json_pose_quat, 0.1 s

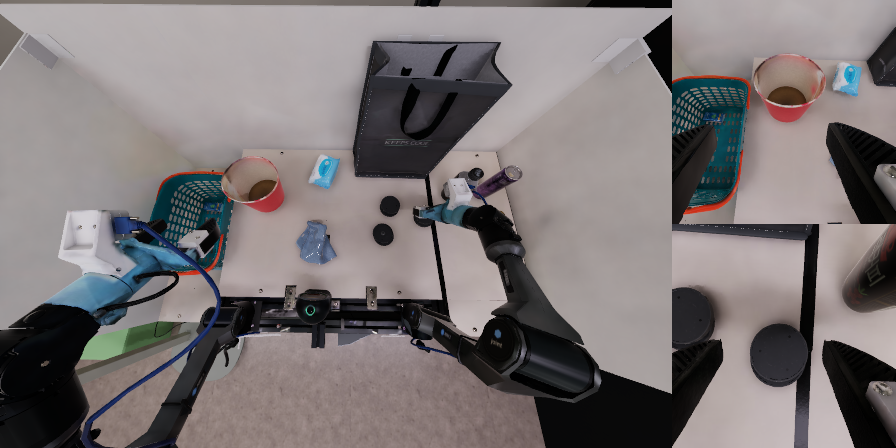R 348 -356 79, 47 5 -88, 6 -100 -2, 87. L 212 284 320, 76 -2 -65, 0 -100 4, 94. Camera 110 -25 690, 28 0 -96, 1 -100 0
{"right": {"position": [0.348, -0.356, 0.079], "rotation": [0.017, -0.969, -0.027, -0.244], "gripper": 0.087}, "left": {"position": [0.212, 0.284, 0.320], "rotation": [0.016, 0.908, 0.010, 0.419], "gripper": 0.094}}

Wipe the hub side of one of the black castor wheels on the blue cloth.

{"right": {"position": [0.350, -0.360, 0.077], "rotation": [0.012, -0.969, -0.027, -0.246], "gripper": 0.086}}
